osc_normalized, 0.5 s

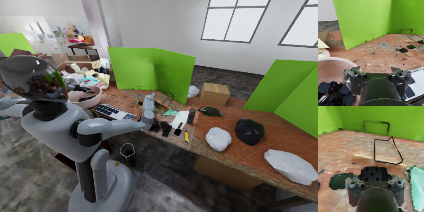R 795 -268 52, 66 -10 -74, -15 -99 0, 86. L 534 430 247, 74 -35 -57, -41 -91 3, 101. Camera -187 -651 904, 72 27 -63, 36 -93 1

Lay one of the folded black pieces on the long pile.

[-0.559, -0.400, 0.170, 0.000, 0.004, 0.001, -0.29, 0.000, 0.000, 0.000, 0.000, 0.000, 0.000, -1.00]
